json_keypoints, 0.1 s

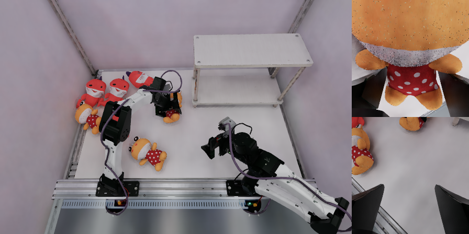R 168 -132 164, 68 60 -42, 58 -79 -20, 91. L 395 46 39, 20 -48 -85, -4 -87 48, 90. Camera -170 -1 958, 50 3 -86, 0 -100 -3
{"right": {"points": [87.4, -204.5, 214.4, 136.2, -88.3, 174.6, 200.8, -175.5, 153.0]}, "left": {"points": [370.2, 103.4, 141.4, 392.2, -2.5, 65.6, 396.9, 93.9, 12.4]}}

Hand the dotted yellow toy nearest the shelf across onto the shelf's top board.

{"right": {"points": [87.5, -204.4, 214.5, 136.8, -88.9, 174.6, 200.3, -174.8, 153.2]}, "left": {"points": [369.8, 103.3, 142.3, 391.7, -1.3, 66.0, 396.8, 91.8, 14.3]}}
